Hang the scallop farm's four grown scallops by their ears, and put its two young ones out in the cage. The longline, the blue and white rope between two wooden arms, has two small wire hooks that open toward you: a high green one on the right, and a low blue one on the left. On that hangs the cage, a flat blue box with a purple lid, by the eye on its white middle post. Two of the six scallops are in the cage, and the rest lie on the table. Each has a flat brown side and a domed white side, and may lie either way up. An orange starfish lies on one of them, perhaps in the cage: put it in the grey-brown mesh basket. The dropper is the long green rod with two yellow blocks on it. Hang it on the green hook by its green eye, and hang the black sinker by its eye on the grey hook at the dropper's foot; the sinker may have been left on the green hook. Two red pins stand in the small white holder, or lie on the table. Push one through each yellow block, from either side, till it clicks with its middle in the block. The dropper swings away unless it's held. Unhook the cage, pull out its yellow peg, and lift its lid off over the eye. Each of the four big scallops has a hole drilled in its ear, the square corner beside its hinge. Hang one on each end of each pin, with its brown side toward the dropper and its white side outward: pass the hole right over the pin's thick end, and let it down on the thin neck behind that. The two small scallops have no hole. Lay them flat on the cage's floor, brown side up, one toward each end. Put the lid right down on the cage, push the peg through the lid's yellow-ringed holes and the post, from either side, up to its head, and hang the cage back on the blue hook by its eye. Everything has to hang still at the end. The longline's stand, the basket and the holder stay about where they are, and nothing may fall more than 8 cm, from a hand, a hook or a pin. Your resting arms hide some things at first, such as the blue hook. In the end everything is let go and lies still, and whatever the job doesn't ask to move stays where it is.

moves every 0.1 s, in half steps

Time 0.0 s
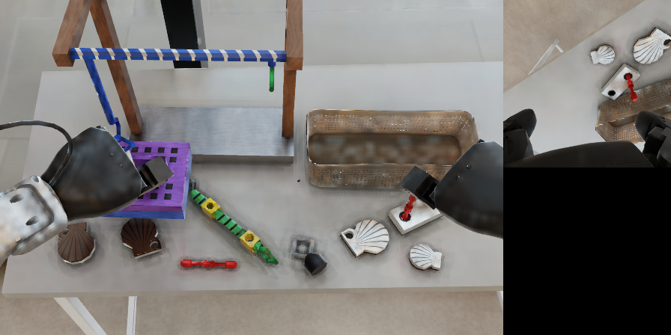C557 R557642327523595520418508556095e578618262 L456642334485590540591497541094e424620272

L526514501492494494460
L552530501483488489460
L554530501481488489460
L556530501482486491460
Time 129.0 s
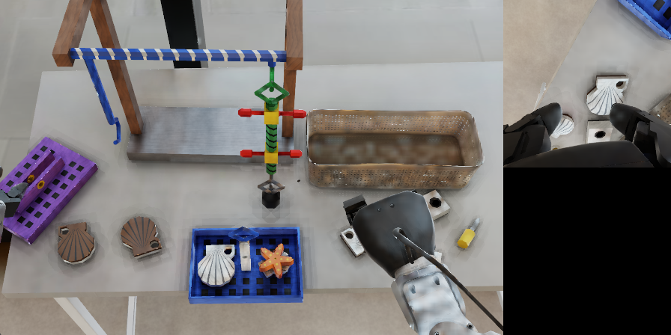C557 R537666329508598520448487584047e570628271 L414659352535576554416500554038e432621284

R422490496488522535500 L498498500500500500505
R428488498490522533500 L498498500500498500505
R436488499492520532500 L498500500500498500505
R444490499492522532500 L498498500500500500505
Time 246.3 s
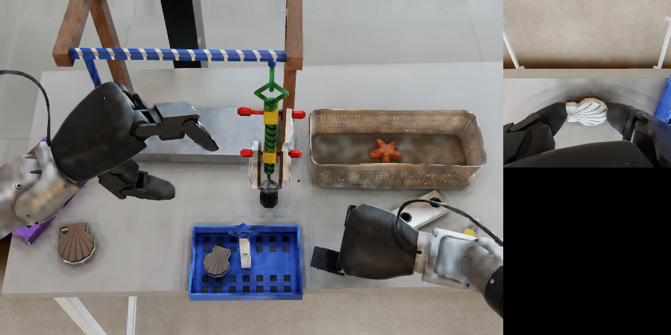C557 R531674328501597525400500501038e565620283 L482619330571569511564429530060e426602282

R498504500 L500500500500500500505
L500500500500500500505
R496502498 L500500500500500500505
R496502498 L500500500500500500505
R496502500 L500500500500500500505
L500500500500500500505
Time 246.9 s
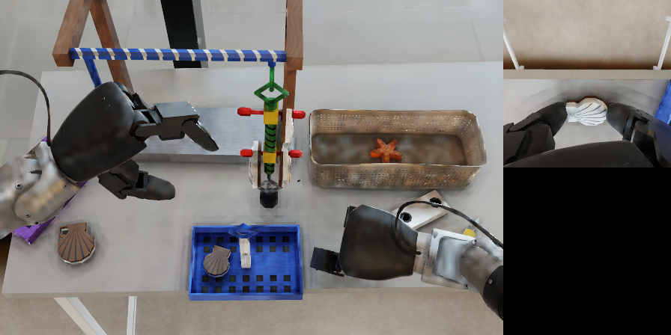C557 R530674328501597525400500501038e565620283 L482619330571569511564429530060e426602282

L500500500500500500505
L500500500500500500505
L500500500500500500505
R500500500500500500524 L500500500500500500494
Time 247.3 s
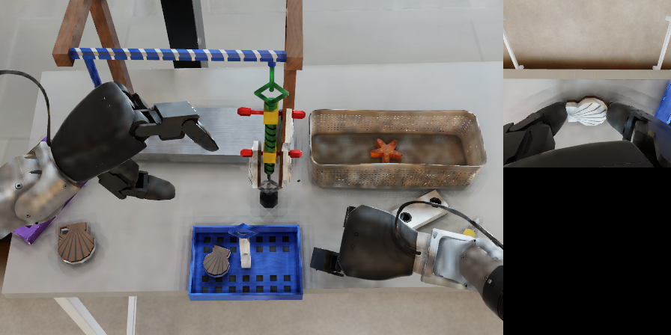C557 R530675328500597525400500500038e565620283 L482619330571569511564429530060e426602282

R500500500500500500524 L500500500500500500494
R500500500500500500521
R500500498500500500514
R500500500500500500510
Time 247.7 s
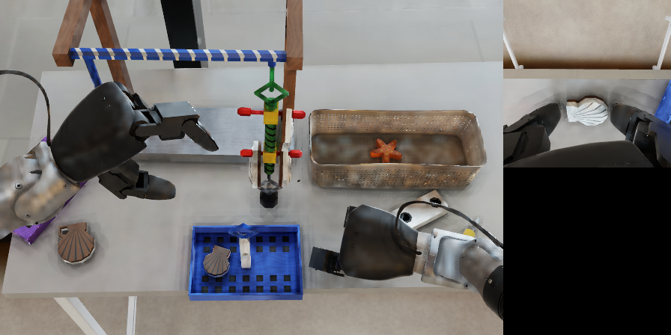C557 R530674328500597525400500500049e565620283 L482619330571569511564429530059e426602282

R500500500500500500508
R500500500500500500506
R500500500500500500506
R500500500500500500505
R500480500500500500505
R502460500500502500505
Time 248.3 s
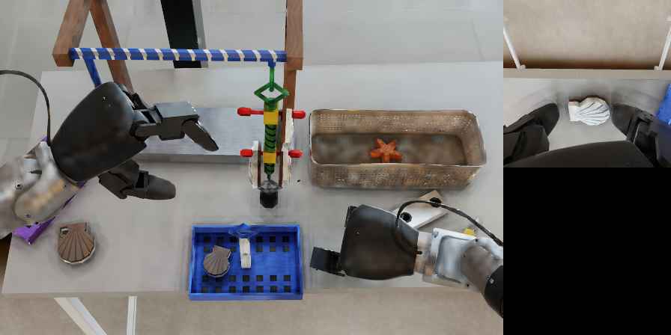C557 R531673328502597525400502500051e566619283 L482619330571569511564429530059e426602282

R502436496496504504505
R500424494495508510505
R507418484489514515505 L506506498502502502500
R509416478485518521505 L510510498502502504500
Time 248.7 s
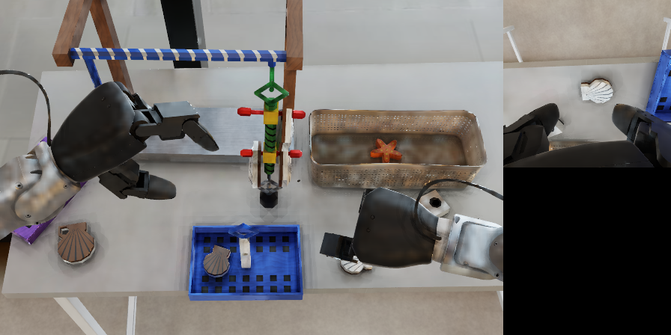C557 R534662326501598520400499507052e571612279 L482619330571569511564429529059e426602282

R503436484487514517500 L510510498502502506500
R503436482487514519500 L524524491505504514500
R509430478483518521500 L539538484507506520500
R511438479487516519500 L537536486505506518500
